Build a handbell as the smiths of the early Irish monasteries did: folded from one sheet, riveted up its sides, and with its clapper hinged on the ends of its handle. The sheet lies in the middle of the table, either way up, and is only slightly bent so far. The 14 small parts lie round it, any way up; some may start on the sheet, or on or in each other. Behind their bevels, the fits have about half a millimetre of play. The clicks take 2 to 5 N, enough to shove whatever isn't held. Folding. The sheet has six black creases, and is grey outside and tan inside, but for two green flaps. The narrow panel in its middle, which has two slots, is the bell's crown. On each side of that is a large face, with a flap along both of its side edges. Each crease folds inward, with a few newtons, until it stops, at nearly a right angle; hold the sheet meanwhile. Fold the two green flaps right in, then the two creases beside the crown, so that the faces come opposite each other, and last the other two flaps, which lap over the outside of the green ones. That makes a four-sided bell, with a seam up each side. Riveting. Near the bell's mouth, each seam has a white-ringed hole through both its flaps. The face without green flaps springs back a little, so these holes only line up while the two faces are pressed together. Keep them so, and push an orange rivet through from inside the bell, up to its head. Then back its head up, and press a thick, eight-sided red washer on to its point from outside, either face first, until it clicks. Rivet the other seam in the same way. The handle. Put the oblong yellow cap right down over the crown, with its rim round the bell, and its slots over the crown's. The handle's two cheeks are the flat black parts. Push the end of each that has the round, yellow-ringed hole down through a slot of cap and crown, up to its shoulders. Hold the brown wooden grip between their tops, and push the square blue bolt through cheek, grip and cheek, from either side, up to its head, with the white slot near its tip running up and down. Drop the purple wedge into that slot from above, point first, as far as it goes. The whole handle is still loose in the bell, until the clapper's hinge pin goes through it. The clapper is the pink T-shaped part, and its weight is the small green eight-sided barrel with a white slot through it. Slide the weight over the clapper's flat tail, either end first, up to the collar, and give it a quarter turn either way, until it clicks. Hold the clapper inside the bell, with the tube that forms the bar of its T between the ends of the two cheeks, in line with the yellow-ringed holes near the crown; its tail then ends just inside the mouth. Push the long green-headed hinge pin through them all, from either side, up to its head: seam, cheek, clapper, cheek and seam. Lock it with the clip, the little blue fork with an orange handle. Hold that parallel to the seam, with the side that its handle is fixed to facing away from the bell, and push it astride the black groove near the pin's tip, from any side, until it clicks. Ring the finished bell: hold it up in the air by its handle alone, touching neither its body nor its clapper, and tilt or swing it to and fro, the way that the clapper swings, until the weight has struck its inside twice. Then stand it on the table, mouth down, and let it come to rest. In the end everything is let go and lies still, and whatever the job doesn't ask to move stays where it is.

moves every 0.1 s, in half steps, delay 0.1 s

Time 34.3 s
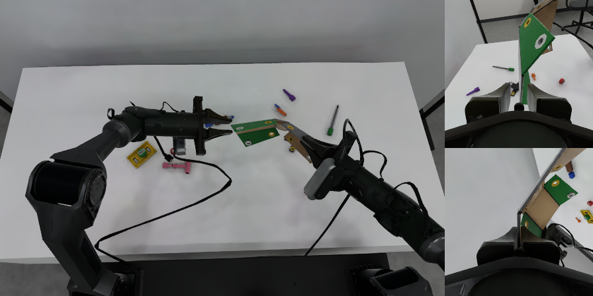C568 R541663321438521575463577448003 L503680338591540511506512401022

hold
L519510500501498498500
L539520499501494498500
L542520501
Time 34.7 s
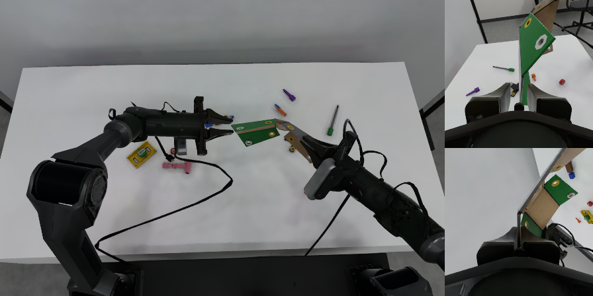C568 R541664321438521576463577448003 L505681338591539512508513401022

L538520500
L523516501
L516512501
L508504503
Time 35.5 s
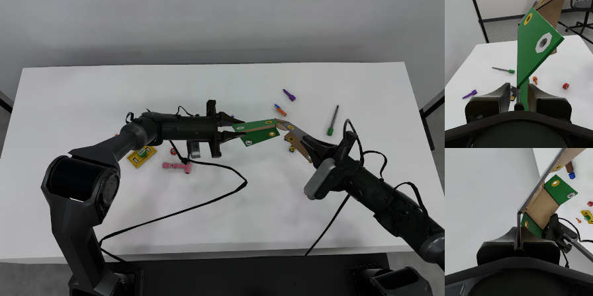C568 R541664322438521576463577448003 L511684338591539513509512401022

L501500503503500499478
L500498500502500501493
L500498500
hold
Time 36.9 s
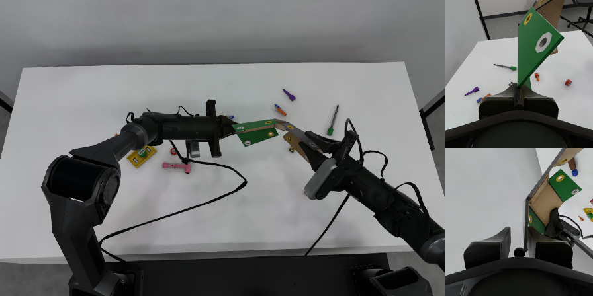C568 R541662321437519576462577449020 L511685339590541515510513401003

R503510502 L502492497
R503510502 L502492497
R502508501 L502494497
R502506501 L501494498
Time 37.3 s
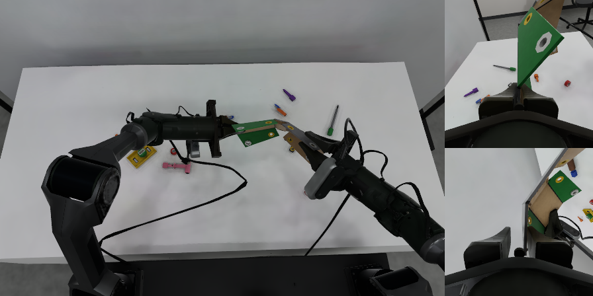C568 R541663322438520576462577448020 L511685338590540514509513401003

R514500485
R526494471
R534492462
R533498459
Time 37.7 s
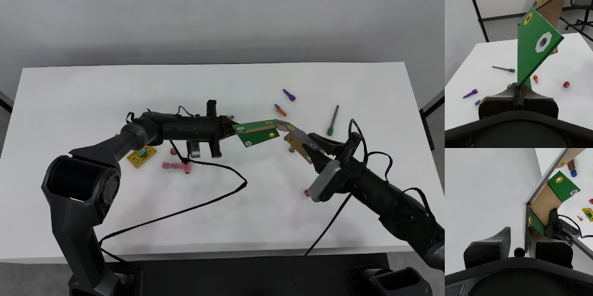C568 R543661319438520576462577449020 L511685338591540513509513401003

R521502471 L480486516512502500497
R506502483 L459474531522502502497
R504498486497500505540 L441464543532504506497
R509494487495500508540 L431460548537504509497
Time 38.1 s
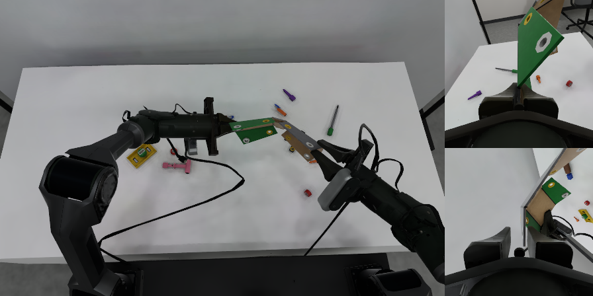C568 R546660315438521576463577448027 L508683340591539515508518402003

R510492485492500509540 L438462541534504510497
R496494500486500515540 L437464535535504513497
R481494514480500520532 L433466533535504515497
R478492524482502521515 L437468531534504514497
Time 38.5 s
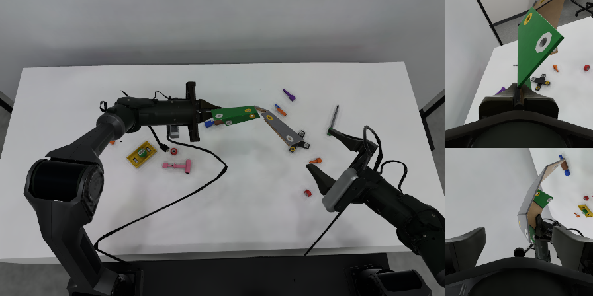C568 R547658315437521575457571445095 L496676348589540521505539408003

R472498529476502523500 L433468531534504517497
R467502536473504523500 L427468532536504518497
R471504534474504522500 L436472526530502517497
R465508537473506523500 L434472524533504519497
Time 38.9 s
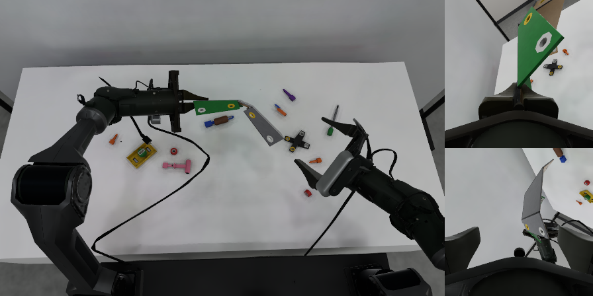C568 R541658320435524572450558436098 L485671352586543527499555416003

R458512540469506525500 L426470526537504524497
R468510532475506520500 L445478519530504519497
R461516532473508520500 L449478517531506522497
R448522536467508522500 L448480519534508524497
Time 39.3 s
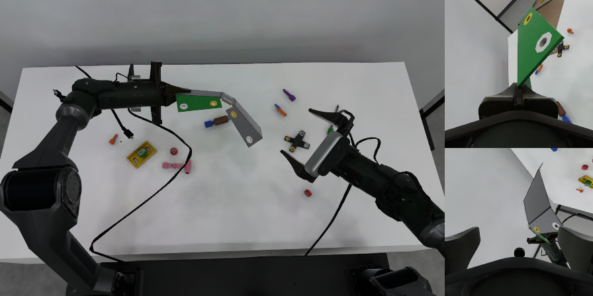C568 R535660325434527570442542430098 L476668355583546532491567427003

R437532538463508524500 L460482517536512525497
R433538538463508524500 L474486514536514525497
R448534529472506518500 L484490514528512520497
R459538523481506511500 L508496510529516518497
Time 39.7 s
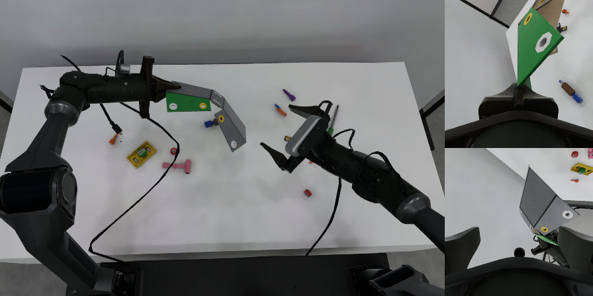C568 R525664331433531567437522426098 L471666356580550533478576439003

R464544519488504507500 L526500507533520519497
R475534513495502504500 L552508505536528518497
R488516507 L569514504536530518497
R493500503 L577518502534530517497
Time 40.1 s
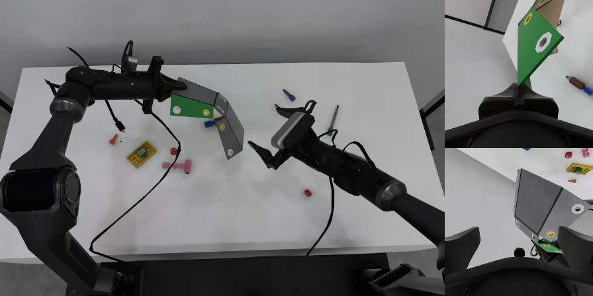C568 R520671333434535566434514426098 L477665355581550530464583458003

R496496500 L579522499531528515497
R496496500 L563518502524520511497
R496498500 L562518499525518509497
R496498500 L565520499525518509497
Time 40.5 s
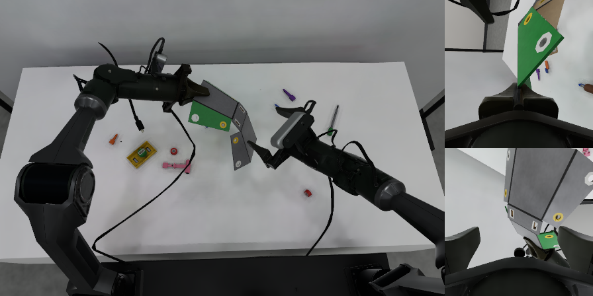C568 R520671334433534566434514426098 L490668352583551522453586478003

L563520498523516508497
L565518494523516505497
L560516496521516504497
L553514499521512504497
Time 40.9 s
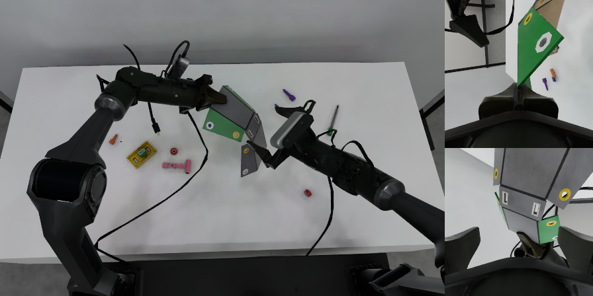C568 R520671334433533566434514426098 L500671348584551516449586494003

L547512501517510504497
L531508508512504503497
L523506508512502503497
L521506509511500502497
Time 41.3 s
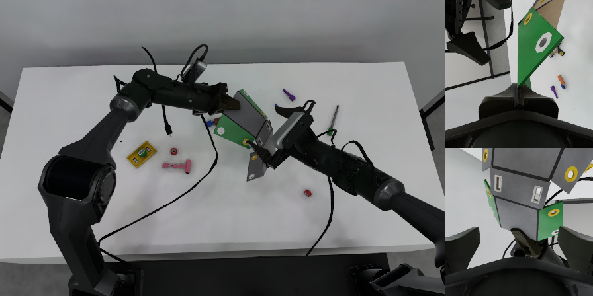C568 R520671334433533566434514426098 L508672345585551511448585504003

L521506509511500502497
L519508507509500501497
L518508509508500503497
L518508509508500503497
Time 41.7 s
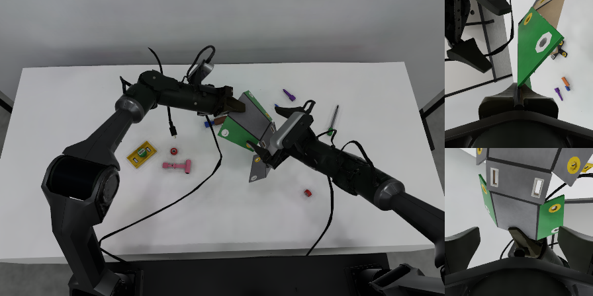C568 R520671334433533566434514426098 L511673344586551510448585509003

L518508509508500503497
L514508511509498504497
L507506514508496503497
L504504517506494502497
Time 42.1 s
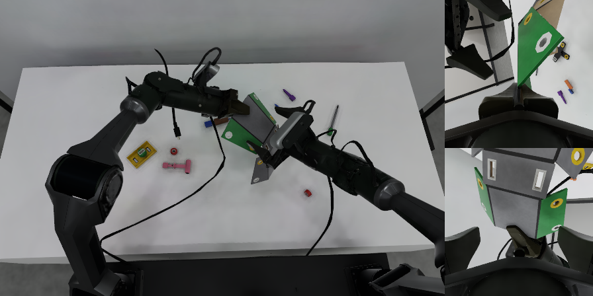C568 R520671334433533566434514426098 L513674343586551508448585512003

L501504517506494502497
L501504517504494500497
L501504517503494502497
L501504513
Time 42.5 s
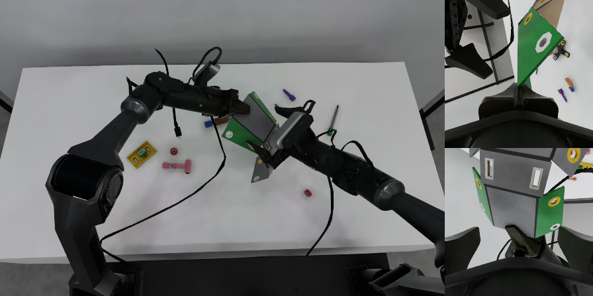C568 R520671334433533566434514426098 L513674343586551510448584513003

L502502508
hold
hold
hold
